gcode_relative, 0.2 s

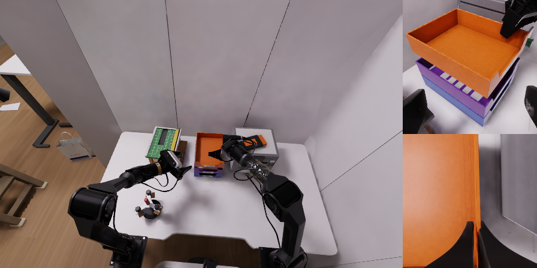R 411 -75 144, 35 3 -94, 4 -100 -1, 3. L 350 118 192, 59 -70 -40, -76 -65 0, 89. Camera -99 12 972, 62 4 -79, 8 -100 2

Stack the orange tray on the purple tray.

T1 G91 G1 X-0.6 Y1.6 Z-6.4 A-0.1 B0.5 C-0.1 S0.0
T2 G91 G1 X0.0 Y0.0 Z0.0 A0.0 B0.0 C0.0 S90.2
